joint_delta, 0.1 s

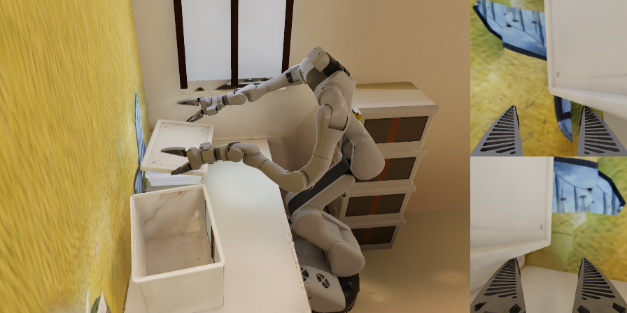R joints -82 -64 10 -105 -26 -13 0, 611 -499 273, 96 -6 -28, 28 0 96, 118. L joints 34 19 51 -103 72 38 -27, 677 -26 269, 93 -24 -28, -27 8 -96, 119. Camera 524 1571 1377, -8 -82 -56, -99 10 0

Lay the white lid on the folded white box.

R513508478551503543471501 L485455518571484472545499
